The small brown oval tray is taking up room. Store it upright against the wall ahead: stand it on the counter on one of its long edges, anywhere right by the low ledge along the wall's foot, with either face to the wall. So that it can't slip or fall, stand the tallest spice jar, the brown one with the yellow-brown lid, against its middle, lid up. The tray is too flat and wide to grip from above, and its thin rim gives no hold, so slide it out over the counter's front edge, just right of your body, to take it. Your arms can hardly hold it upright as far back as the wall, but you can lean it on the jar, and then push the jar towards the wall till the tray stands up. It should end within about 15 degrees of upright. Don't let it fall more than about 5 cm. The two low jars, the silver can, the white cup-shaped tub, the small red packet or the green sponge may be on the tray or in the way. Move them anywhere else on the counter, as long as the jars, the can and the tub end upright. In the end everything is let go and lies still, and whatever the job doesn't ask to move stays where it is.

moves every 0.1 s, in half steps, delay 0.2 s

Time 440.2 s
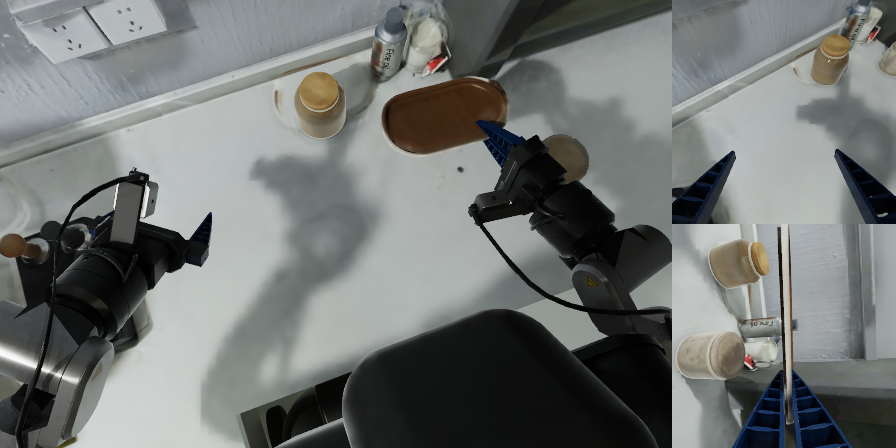C578 R555679325447529579495405532006e619670211 L441677289519567572597500474097e409653182

R371460579465494486496e428470751
R374468565466492482496
R380480555466492482496
R382482551466492484496e405394647
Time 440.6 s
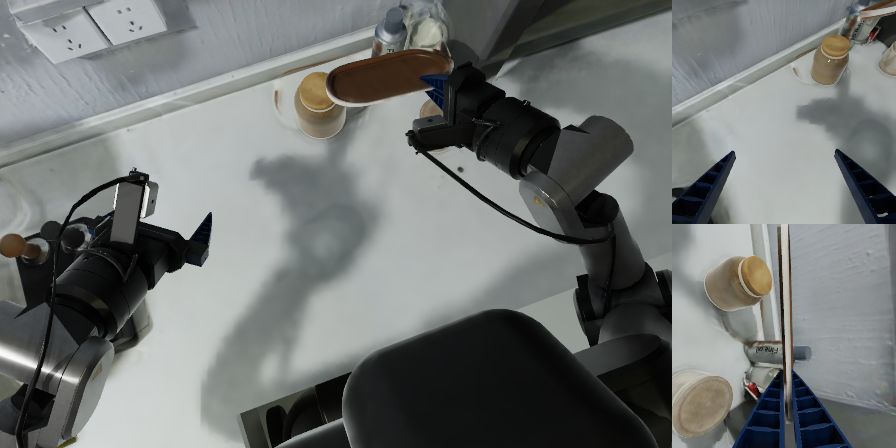C578 R532677341450557565485420559006e603674256 L441677289519567572597500474097e409653182

R395486541467494486496e419386614
R418488542474496485496
R436490530480496490496
R447490519485496494496e447432535
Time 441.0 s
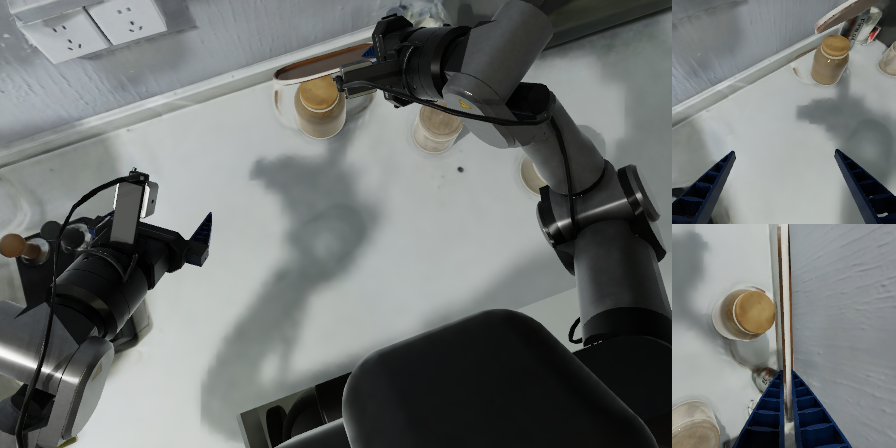C578 R511677350457578545474442577006e586656284 L441677289519567572597500474097e409653182

R471492512493498497496e475458518
R491490507
R497494503
R497496501
